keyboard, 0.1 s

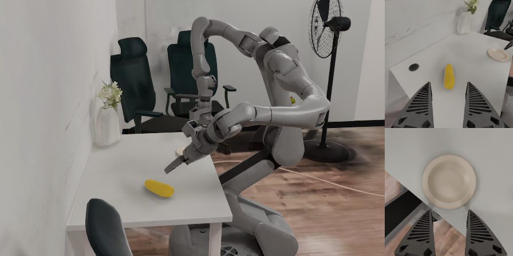R 53 805 1954, -5 100 -4, -72 -1 70, 99. L -57 668 1395, -51 71 49, 70 0 72, 99. Camera 829, 0 34 94, 100 0 0

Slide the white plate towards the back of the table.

R> a3 f1 s4
